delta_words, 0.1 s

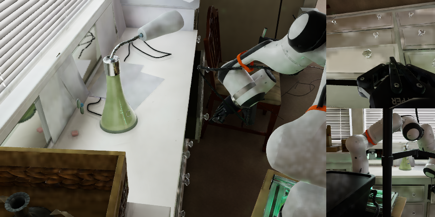R 217 899 1052, -52 83 21, -29 6 -96, 1. Camera 766, 0 62 78, 100 0 0

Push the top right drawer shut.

R left 14 down 12 away 22 tipaway 3 tipright 2 close 1
